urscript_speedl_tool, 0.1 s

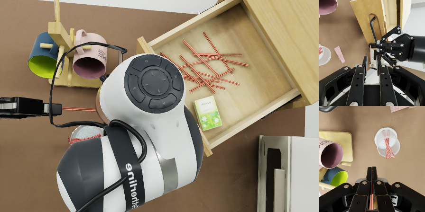R -51 686 56, -21 98 0, 0 0 -100, 3. L -149 627 51, 85 53 1, 53 -85 0, 21. Camera 1010, 9 99 10, 100 -9 0

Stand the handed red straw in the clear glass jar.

speedl(in_tool([0.006, 0.013, 0.001, -0.03, 0.02, 0.00]), a=5) # right
rq_move(255) # right
speedl(in_tool([0.000, -0.009, 0.002, 0.00, 0.00, 0.00]), a=5) # left
rq_move(255) # left
